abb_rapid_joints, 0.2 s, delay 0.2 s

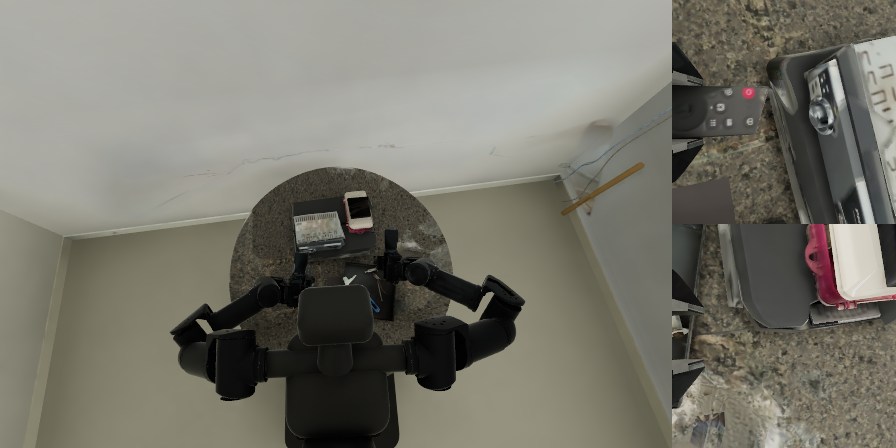R joints -22 -58 58 -118 -105 23 -62, 361 -196 115, 41 4 -91, -6 -100 -6, 34. L joints -9 45 -50 -123 92 40 69, 297 116 98, 40 -8 -91, -19 -98 0, 40. Camera 14 -14 1385, 37 0 -93, -5 -100 -2
T_ROB_R: MoveAbsJ [-21.9,-57.8,57.8,-118.3,-105.1,22.8,-62.1], vmax, fine, tool0;
T_ROB_R: g_MoveTo 33.9;
T_ROB_L: MoveAbsJ [-9.0,44.9,-49.7,-122.5,92.3,39.7,68.7], vmax, fine, tool0;
T_ROB_L: g_MoveTo 40.3;

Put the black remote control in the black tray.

T_ROB_R: MoveAbsJ [-12.1,-65.0,59.7,-124.6,-99.1,13.6,-58.2], vmax, fine, tool0;
T_ROB_R: g_MoveTo 23.6;
T_ROB_L: MoveAbsJ [-12.0,34.8,-54.9,-117.6,89.4,41.9,72.0], vmax, fine, tool0;
T_ROB_L: g_MoveTo 28.3;
